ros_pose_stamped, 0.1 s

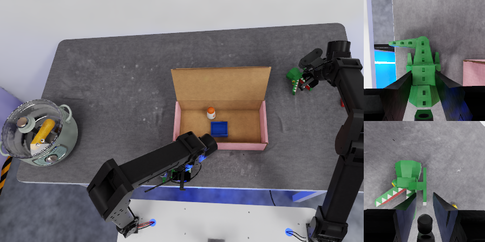R 554 -353 66, 50 8 -86, 55 -80 24, 26. L 195 138 47, 3 32 -95, 100 -2 2, 36. Camera -13 2 944, 40 14 -91, 4 -99 -13
right_pose: {position: {x: 0.5543, y: -0.3530, z: 0.0662}, orientation: {x: 0.912, y: 0.314, z: 0.259, w: 0.044}}
right_gripper: {position: 0.0265}
left_pose: {position: {x: 0.1946, y: 0.1379, z: 0.0468}, orientation: {x: -0.702, y: -0.693, z: -0.125, w: 0.107}}
left_gripper: {position: 0.0360}

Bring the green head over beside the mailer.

right_pose: {position: {x: 0.5544, y: -0.3530, z: 0.0671}, orientation: {x: 0.912, y: 0.314, z: 0.260, w: 0.044}}
right_gripper: {position: 0.0000}
left_pose: {position: {x: 0.1889, y: 0.1463, z: 0.0445}, orientation: {x: -0.699, y: -0.692, z: -0.128, w: 0.129}}
left_gripper: {position: 0.0000}
